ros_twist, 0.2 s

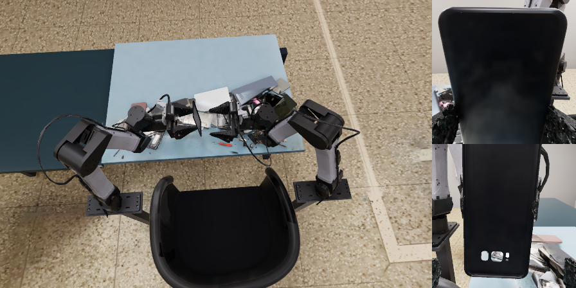R 240 6 164, 1 99 11, 100 -1 -1, 94. L 238 71 199, 0 -100 9, -100 1 4, 68. Camera -195 14 1026, 38 -1 -93, -6 -100 -1

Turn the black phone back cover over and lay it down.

right_twist: {linear: {x: 0.000, y: 0.000, z: 0.000}, angular: {x: 0.00, y: 0.00, z: 0.00}}
right_gripper: {position: 0.094}
left_twist: {linear: {x: 0.002, y: -0.001, z: 0.000}, angular: {x: -0.03, y: 0.00, z: -0.02}}
left_gripper: {position: 0.063}
